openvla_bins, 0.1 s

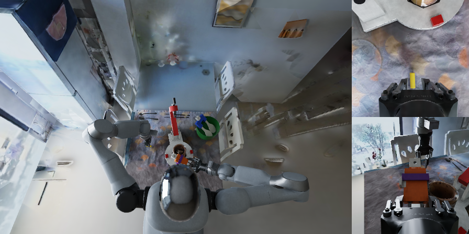R 65 318 1259, -81 -6 59, 40 -79 47, 54. L -207 219 1443, 4 51 86, -15 85 -50, 32. Camera 1425, 2 -50 -87

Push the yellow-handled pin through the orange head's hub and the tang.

128 128 128 128 128 128 34 127 128 130 128 125 129 78
